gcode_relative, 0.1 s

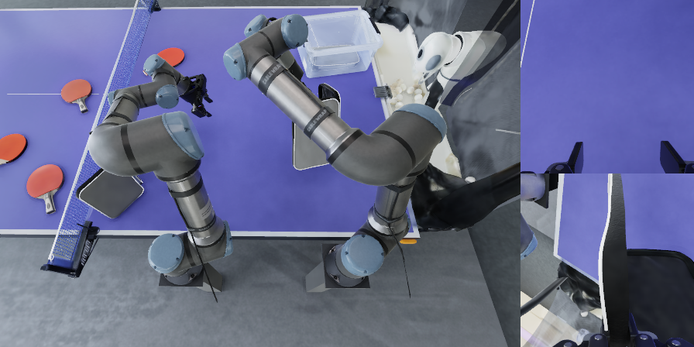R 472 -162 369, -22 -61 -76, 84 28 -46, 17. L 634 241 162, 12 -47 -87, -99 0 -13, 70. Camera -169 -3 1094, 46 2 -89, 1 -100 -1

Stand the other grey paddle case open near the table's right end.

T1 G91 G1 X16.1 Y-13.0 Z-7.3 A1.2 B-0.8 C2.1 S0.0
